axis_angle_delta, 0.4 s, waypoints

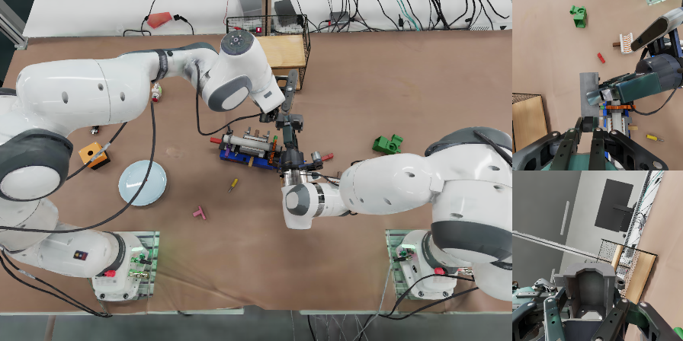R 409 -63 221, 100 4 9, 9 -28 -96, 70. L 418 -12 259, 9 -27 -96, -96 23 -15, 16. Camera -57 34 1055, 33 2 -94, -1 -100 -2

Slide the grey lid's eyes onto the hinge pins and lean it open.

right position: -0.1 0.0 -0.1; gripper: 8.2
left position: -0.1 0.1 0.0; gripper: 0.0
